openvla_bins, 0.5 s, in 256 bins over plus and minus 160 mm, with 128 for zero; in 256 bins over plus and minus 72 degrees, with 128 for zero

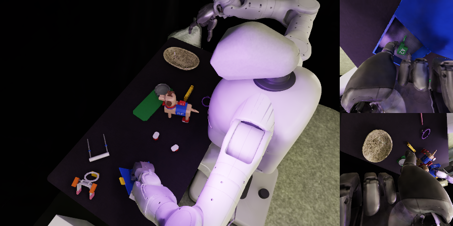R 171 -427 1145, -1 51 86, 84 46 -27, 94, tips -64 -41 199, -64 -156 198, -26 -77 96, -5 -81 91, 14 -87 80. L -122 303 996, -24 55 80, -34 -82 46, 42, tips -45 71 198, -45 122 198, -22 72 103, -2 75 100, 16 82 87. Camera 1045, 0 -51 -86

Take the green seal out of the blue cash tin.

128 128 128 128 128 128 255 128 128 128 128 128 128 128 128 128 128 128 128 128 128 128 127 129 130 127 129 128 23 131 135 126 130 121 126 128 128 128 128 128 128 128 128 128
